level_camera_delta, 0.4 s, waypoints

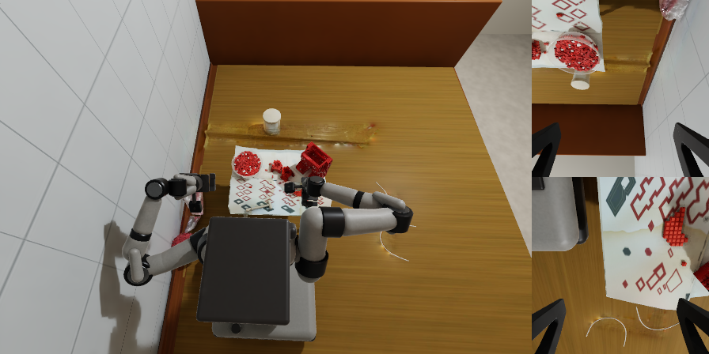R 170 1146 486, 0 100 -1, 4 1 100, 89. L -273 964 483, 2 83 55, -100 1 2, 89. Camera 1315, -2 89 46, 100 2 0

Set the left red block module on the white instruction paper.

R484506530
